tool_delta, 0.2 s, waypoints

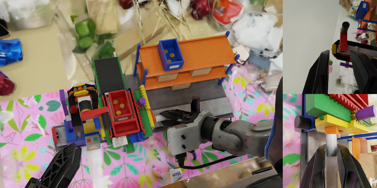R 114 646 270, -70 57 42, -16 -70 69, 12. L -57 512 150, 47 -16 87, 19 98 8, 27. Camera 715, 9 89 45, 100 -10 0

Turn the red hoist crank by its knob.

R506501501500502501495 L507505512499502499499
